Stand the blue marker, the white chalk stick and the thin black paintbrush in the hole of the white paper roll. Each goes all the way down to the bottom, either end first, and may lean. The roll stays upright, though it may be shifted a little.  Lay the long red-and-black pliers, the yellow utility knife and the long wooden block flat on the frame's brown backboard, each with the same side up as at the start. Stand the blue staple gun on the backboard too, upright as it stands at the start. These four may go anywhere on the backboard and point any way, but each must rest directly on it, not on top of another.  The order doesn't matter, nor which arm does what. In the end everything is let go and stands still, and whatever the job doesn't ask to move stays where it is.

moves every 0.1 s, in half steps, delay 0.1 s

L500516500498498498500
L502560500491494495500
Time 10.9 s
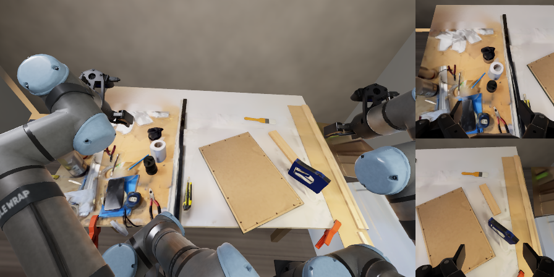C548 R611620361503588547600499496087 L425619367498587548600502499088

L506628499483488489500
L515704492472480484500
L530778476461474480500
L528734476466478485500
L544772452460474486500
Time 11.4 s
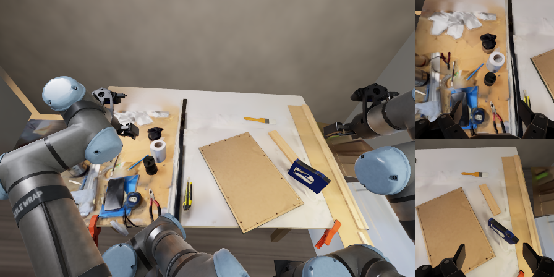C548 R611620361503588547600499496087 L427640367501592539600496506088

L537700457471480491500
L554740429465476492500
L568766399459472494500
L558718412466478495500
L569732385462476498500
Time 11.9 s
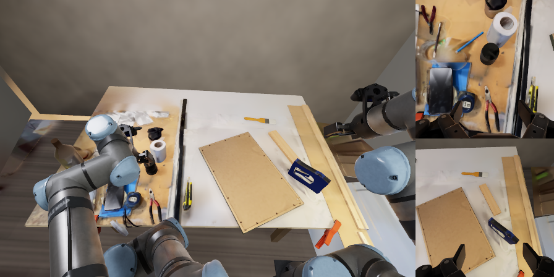C548 R611620361503588547600499496087 L434677358502598522598493520088

L569718369464478500500
L555668393471482502500
L551650391475484504500
L538612411481488503500
L526578437485492504500
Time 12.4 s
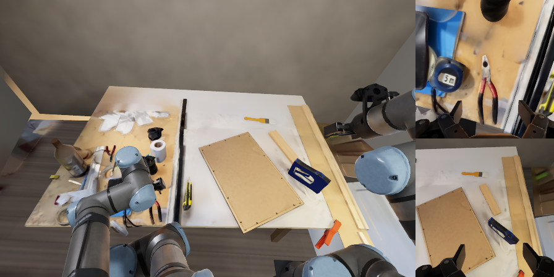C548 R611620361503588547600499496087 L443706342501600505595497531088

L516548460491496503500
L510526477494498501500
L504514488
L503506494
L501504496
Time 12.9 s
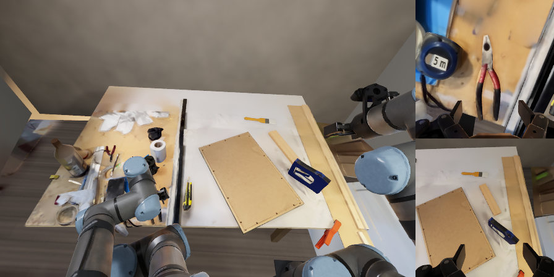C548 R611620361503588547600499496087 L445713336500600500594500534088

hold
hold
hold
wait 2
L499510504502500500485
L497522508502500500485
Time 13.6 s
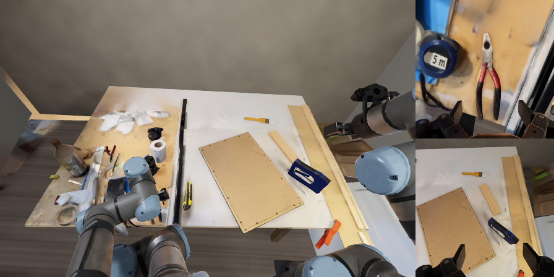C548 R611620361503588547600499496087 L446714335500600500594500534088

L496532512502500500485
L496540514
L494544513500500500491
L494546513
L494548513
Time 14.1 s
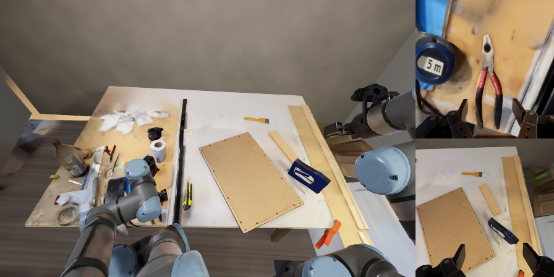C548 R611620361503588547600499496087 L445719337500600501594500534073

L496538510
L497530508
L499522504
L500514502500500500460
L500508502500500500460
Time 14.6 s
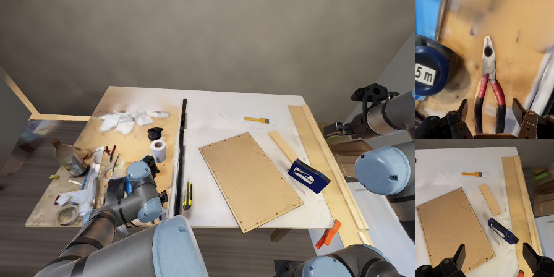C548 R611620361503588547600499496087 L444724338500600500594500534073

L500504500500500500460
hold
L502500500500500500460
L500500500500500500460
L502500500500500500460
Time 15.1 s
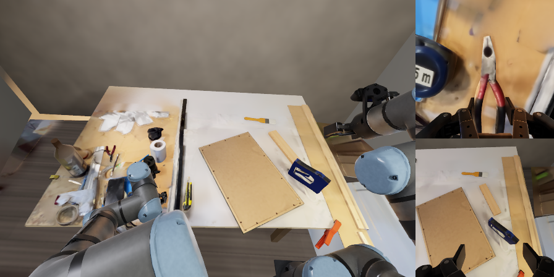C548 R611620361503588547600499496087 L444725338500600500594500534051

L502500500500500500460
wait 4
L500488500
L500476500
L500464500
L497454504
L497450504
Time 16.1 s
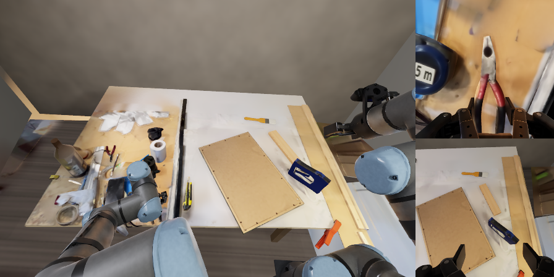C548 R611620361503588547600499496087 L444723338500600500594500534051

L500448502
L500452502
L500450502
L500450502
L500448502
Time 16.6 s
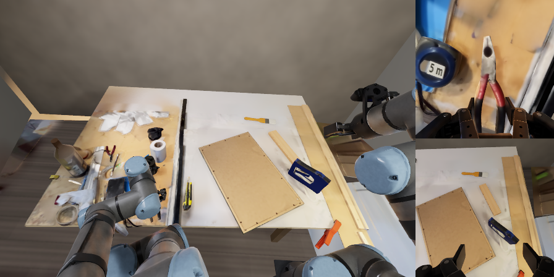C548 R611620361503588547600499496087 L444716338500600500594500534051

L497448504
L497448504
L498446502
L500450502
L500462502
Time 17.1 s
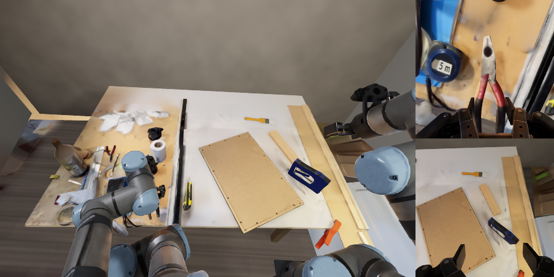C548 R611620361503588547600499496087 L444709338500600500594500534051

L500474502
L500484502
L500490502
L500494502
L500496502
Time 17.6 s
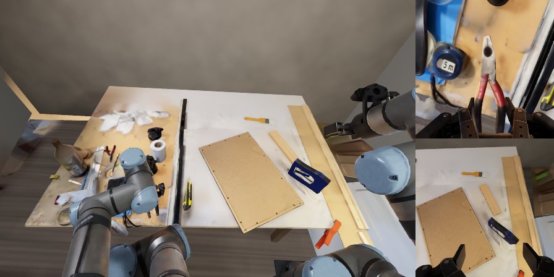C548 R611620361503588547600499496087 L444705338500600500594500534051

hold
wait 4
L501498506
L506488525
L516474553500498500490
L531462590
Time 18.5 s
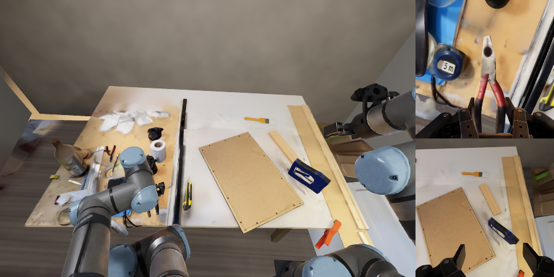C548 R611620361503588547600499496087 L445704339500600500594500534051

L551454627500496500490
L580454662
L614464692500494500490
L655480710500494500490
L632492666
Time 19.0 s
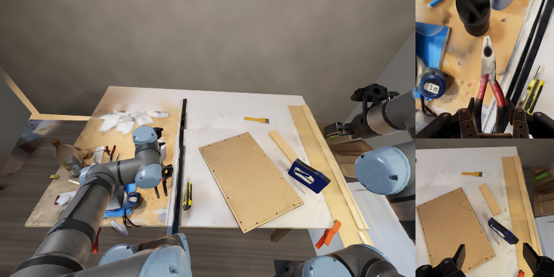C548 R611620361503588547600499496087 L453698359500600501594500535051

L666512668500494500490
L699534663
L665534625
L700552622500496500490
L722570608
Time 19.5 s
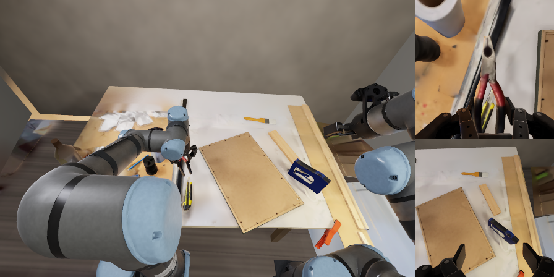C548 R611620361503588547600499496087 L478699385500600501593500538051

L682560581
L698572569500496500490
L694576553
L684576541
L652566528
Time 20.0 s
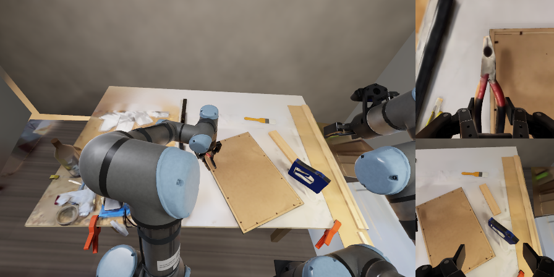C548 R611620361503588547600499496087 L507708397500600501592500539051

L605548516
L562530508
L532518503
L516510500
L506506501
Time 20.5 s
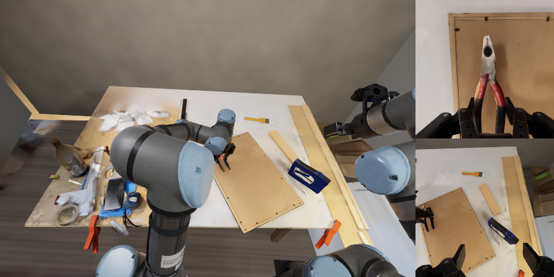C548 R611620361503588547600499496087 L523715400500600501592500540051

L502504500
hold
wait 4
L500508500
L500518500
L500524500
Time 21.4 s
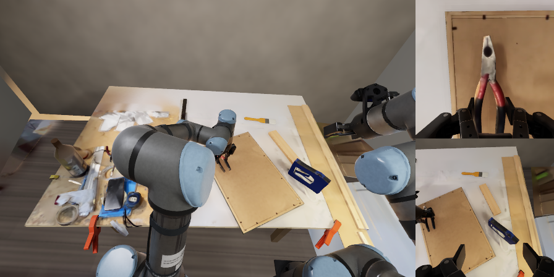C548 R611620361503588547600499496087 L523716400500600501592500540051

L498528498
L498526498
L498522498
L498516498498498500516
L498510498498498500516
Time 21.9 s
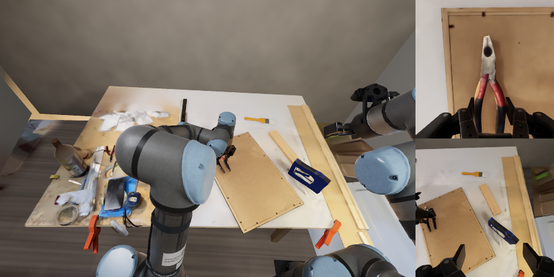C548 R611620361503588547600499496087 L523719400500600501592500540051

L498506498498498500516
L498504498500498500516
L498502498500500500516
L498502498500500500505
hold
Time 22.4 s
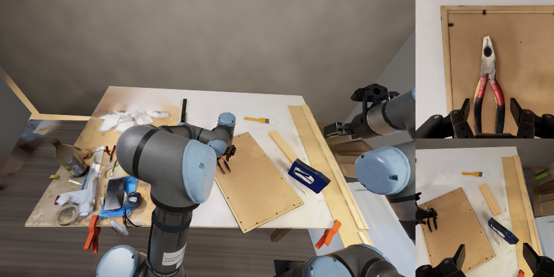C548 R611620361503588547600499496087 L523720400500600500591500541067

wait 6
L502486502
L502476502
L502464502
L502464502
L502462502500500500491
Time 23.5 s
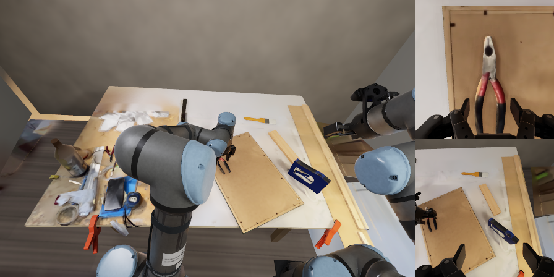C548 R611620361503588547600499496087 L523719400500600500591500540067

L500460500500500500491
L502468500500500500491
L502476500
L502484502500500500495
L502490502
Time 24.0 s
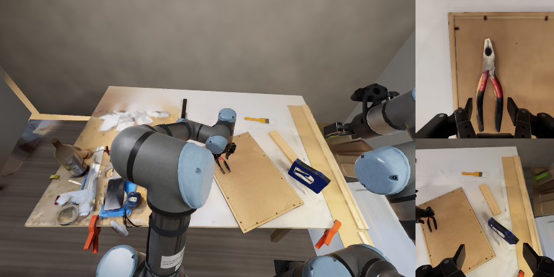C548 R611620361503588547600499496087 L523714400500600500591500540058

L502494502
L502496502
hold
hold
hold
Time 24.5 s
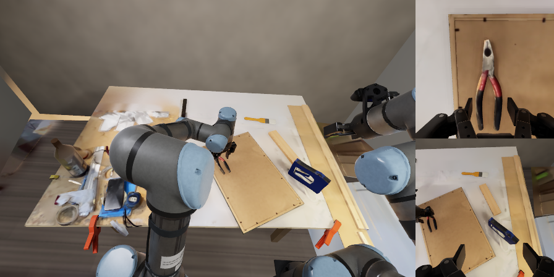C548 R611620361503588547600499496087 L523713400500600500591500540059

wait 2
L489500492500502500500
L457496477500510500500
L415494450500520500500
L367492419500532500500
L332496385500544500500
L314502356500552500500
L313510333500554500500
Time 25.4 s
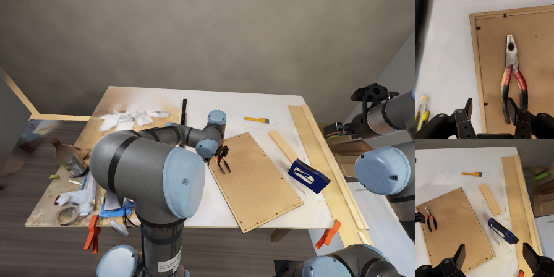C548 R611620361503588547600499496087 L509712392500600500596500529059

L329520327500554500500
L357524338500548500500
L395524370500538500500
L433520411500524500500
L460514447500514500500
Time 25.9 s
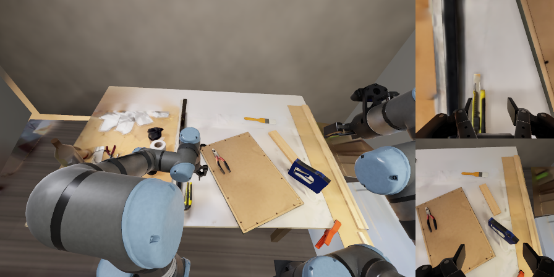C548 R611620361503588547600499496087 L486713369500600501600500503059

L478508472500506500500
L488504486
L495502493
L497502495
hold
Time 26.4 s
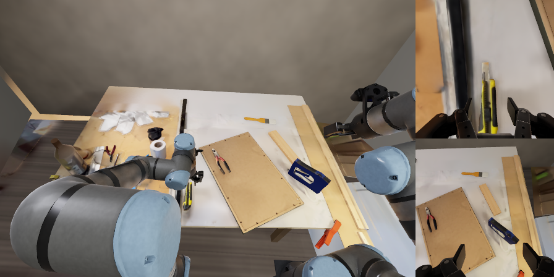C548 R611620361503588547600499496087 L482715364500600501600500499059

hold
hold
hold
hold
L502512500500500500482
L500524500500500500482
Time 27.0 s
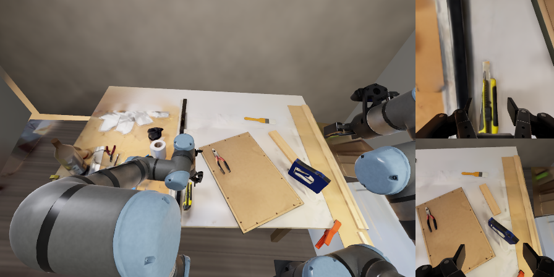C548 R611620361503588547600499496087 L482715364500600501600500499059

L500536498500500500482
L500544498
L500548498498500500488
L500548498
L500540498
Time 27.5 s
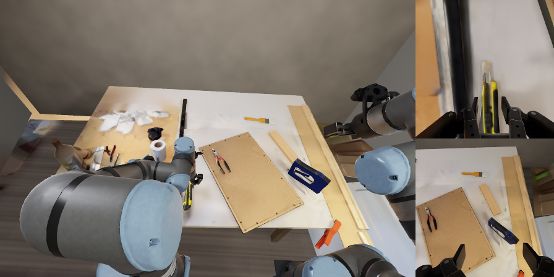C548 R611620361503588547600499496087 L482720364500600501600500499041

L500532498
L500520498500500500460
L500512498500500500460
L500508498500500500460
L500504498
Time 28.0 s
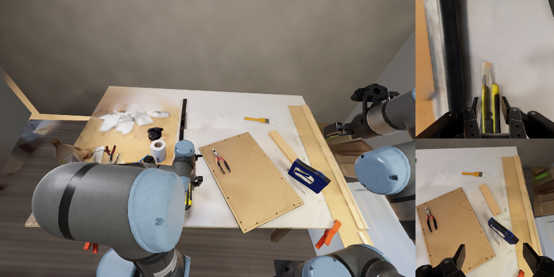C548 R611620361503588547600499496087 L482724363500600500600500499037

L500502498500500500467
L500502498500500500472
L500502498500500502472
L500502498500500502472
hold
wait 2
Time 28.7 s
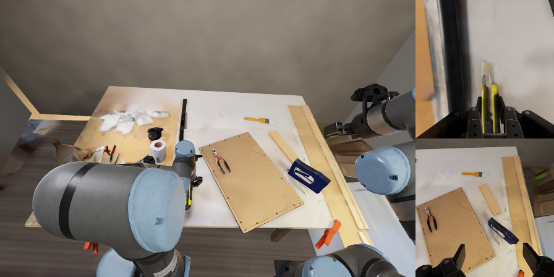C548 R611620361503588547600499496087 L482724363500600501600500499029

hold
L500490498
L500478498
L500466498
L502456502
L502460502
L502458502
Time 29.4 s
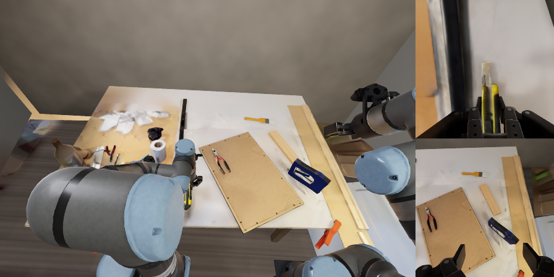C548 R611620361503588547600499496087 L482721363500600500600500499029

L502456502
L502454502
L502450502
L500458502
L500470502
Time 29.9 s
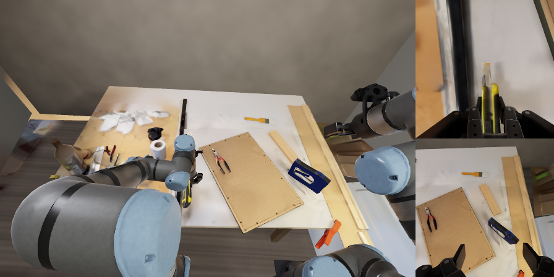C548 R611620361503588547600499496087 L482715363500600500600500499029

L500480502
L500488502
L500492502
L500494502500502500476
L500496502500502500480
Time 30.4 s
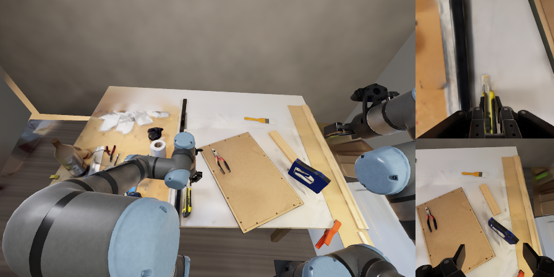C548 R611620361503588547600499496087 L482712363500600500600500499018

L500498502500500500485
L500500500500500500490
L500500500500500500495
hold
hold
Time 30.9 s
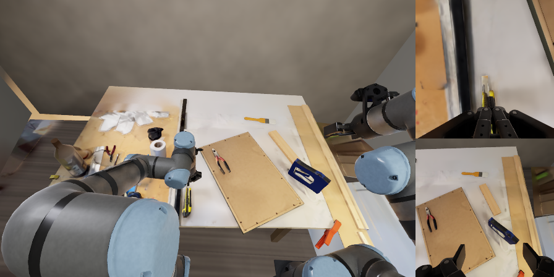C548 R611620361503588547600499496087 L482712363500600500600500499001

hold
L500506488500498500540
L499512478500498500540
L499516467500496500540
L500520460500496500540
L501522456500496500534
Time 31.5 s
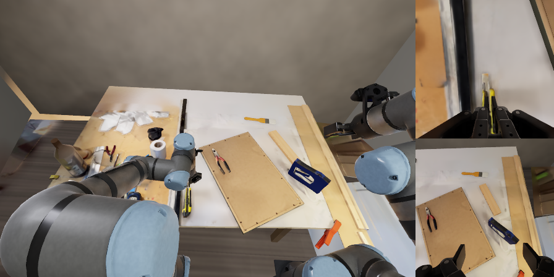C548 R611620361503588547600499496087 L482713361500600500600500500014

L501520458500496500520
L501528468500496500506
L500534476
L501542482
L500548486
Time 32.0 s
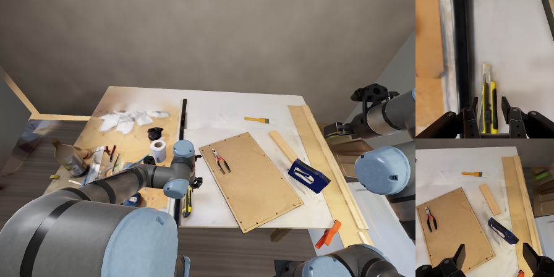C548 R611620361503588547600499496087 L482716356500600501600500502041

L500550488
L502546490
L501538492
L501528494
L501520494498500500460
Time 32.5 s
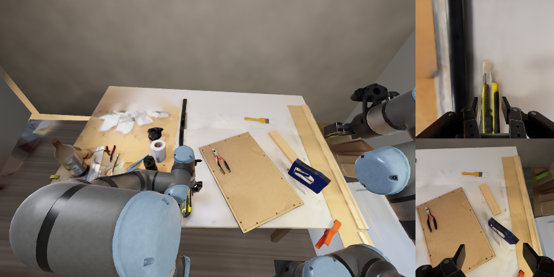C548 R611620361503588547600499496087 L482722355500600501600500502041

L501512496498500500460
L501508496498500500460
L501506496
L501504496500500500466
L500504498500500500471
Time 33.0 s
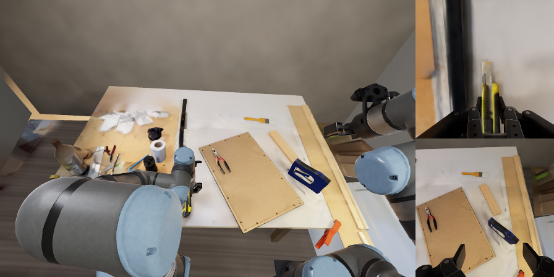C548 R611620361503588547600499496087 L482724355500600501600500502029

L501504496500500500471
L501504496500500500471
L501504496
L501504496
L501504496
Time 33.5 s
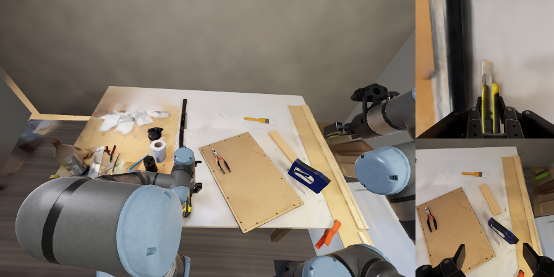C548 R611620361503588547600499496087 L482724355500600501600500502029

L501504496
L501490496
L501478496498498500490
L501468496498496500490
L502456500
L502452500500494500490
L502450500500494500490
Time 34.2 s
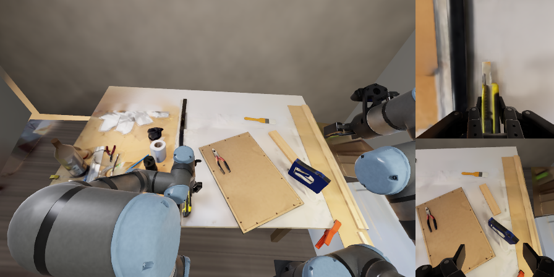C548 R611620361503588547600499496087 L481721354500600500600500504029

L502456500500494500490
L500456500500480500490
L500456500500466500490
L500466500500470498490
L502474502500476498490
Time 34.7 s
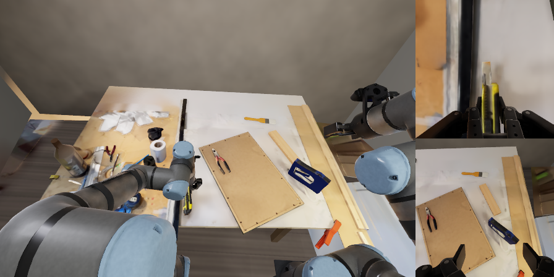C548 R611620361503588547600499496087 L482714354500600500599500511029

L502484502500486498490
L502490502500492500490
L500494502
L500496500
hold
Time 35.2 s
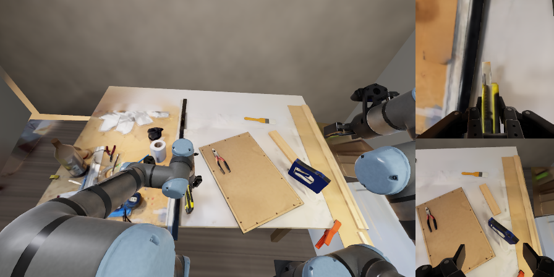C548 R611620361503588547600499496087 L482712355500600500598500520029

hold
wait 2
L511500506
L541496521500498500490
L589494538500496500490
L646494551500492500490
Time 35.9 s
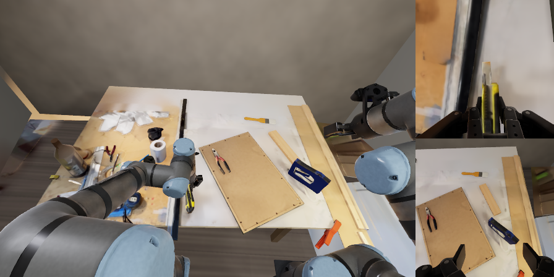C548 R611620361503588547600499496087 L483711355500600500598500520029

L702498556500490500490
L750506547500488500490
L706510532500490500490
L725518513500490500490
L726526495500490500490
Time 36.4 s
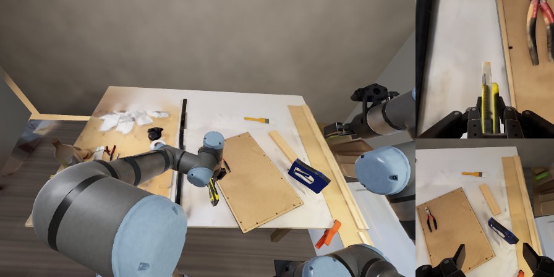C548 R611620361503588547600499496087 L511711363500600501597500525029

L720530480500490500490
L684528474500492500490
L629522478498494500490
L577516484
L540510490
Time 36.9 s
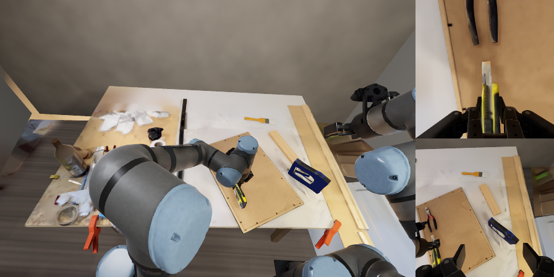C548 R611620361503588547600499496087 L540714361500600501596500529029

L519508495
L509506497
L502504498
hold
hold
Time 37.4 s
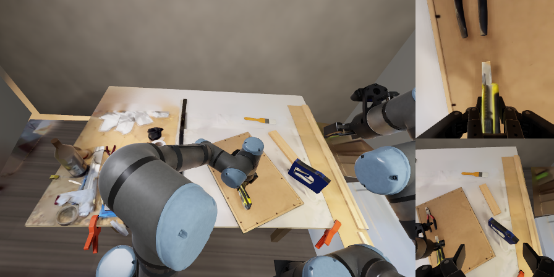C548 R611620361503588547600499496087 L544715360500600500595500530029

hold
hold
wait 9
L502510500
L502520500
L502528500
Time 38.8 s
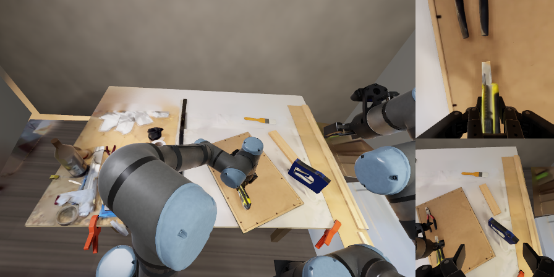C548 R611620361503588547600499496087 L544715361500600500595500530029

L500532498
L500528498
L500524498
L500518498500500500518
L500514498500500500518
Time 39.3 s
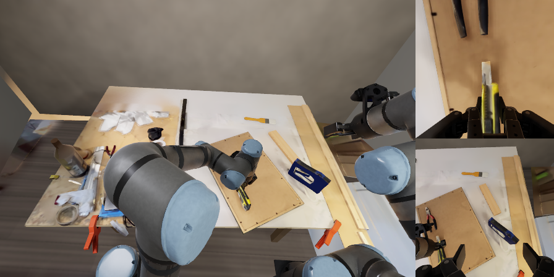C548 R611620361503588547600499496087 L544718361500600500595500530029

L500510498500500500518
L500506498500500502518
L500506498500500502518
L498504498500500502505
hold
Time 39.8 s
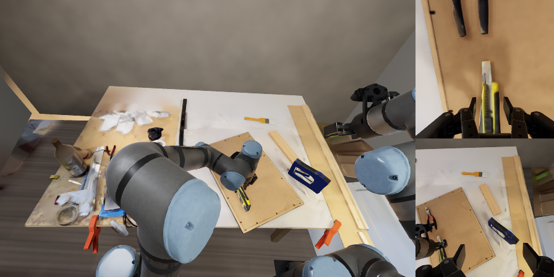C548 R611620361503588547600499496087 L544719361500600501595500530047

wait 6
L502486500
L502476500
L502464500
L502464500
L500462500500500498490
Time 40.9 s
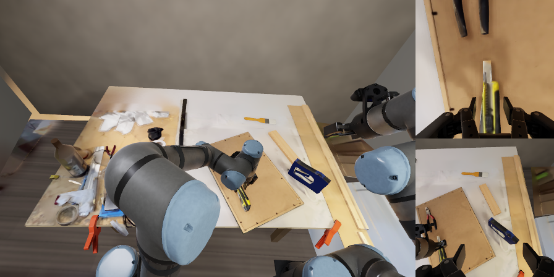C548 R611620361503588547600499496087 L544718360499600500595501530047

L500460500500500498489
L500468500500500498490
L500476500
L500486500500500500494
L500492500
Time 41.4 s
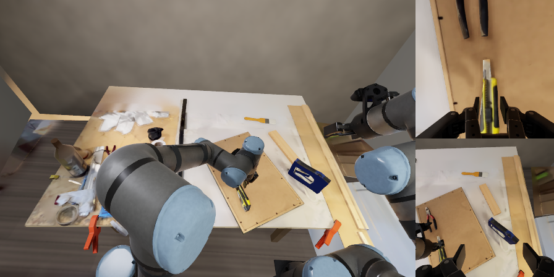C548 R611620361503588547600499496087 L544713360500600500595500530036

L500496500
hold
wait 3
L473498516504494503500
L401488551513476510500
L293474591527452522500
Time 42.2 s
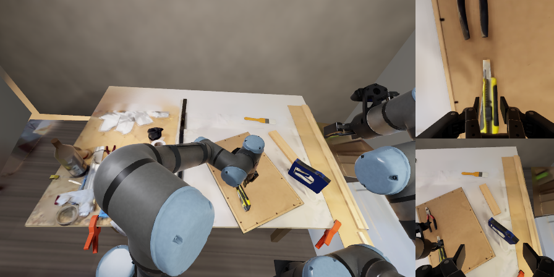C548 R611620361503588547600499496087 L543712361499600501595500531037

L305476583525454520500
L208460596536432532500
L267468569529446525500
L175452561537426536500
L245460537530442529500
